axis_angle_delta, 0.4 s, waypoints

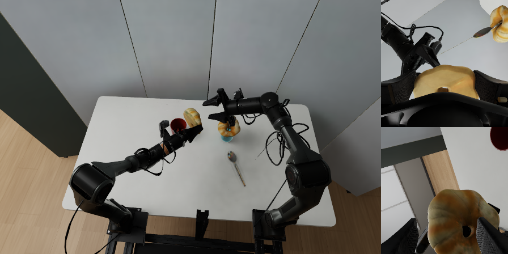R 351 -38 344, 17 88 -44, -32 -37 -87, 57. L 297 10 292, 57 -82 7, 43 22 -87, 91. Camera -153 8 1054, 51 3 -86, 3 -100 -1

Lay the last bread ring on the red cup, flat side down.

right position: -2.0 4.6 -0.9; rotation: -0.38 0.90 -0.20 7.3; gripper: 5.8
left gripper: 8.6
